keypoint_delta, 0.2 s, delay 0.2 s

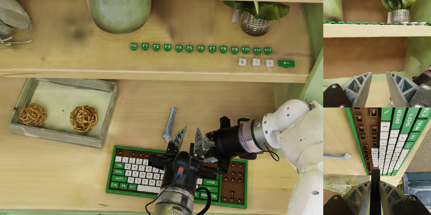R 98 1077 540, -72 69 9, -12 1 -99, 15. L 79 926 509, 21 8 97, 98 0 -22, 22. Camera 1196, 1 85 53, 100 -2 0

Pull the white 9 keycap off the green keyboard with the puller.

R492501502498500486501500515 L478540489493513500501513497
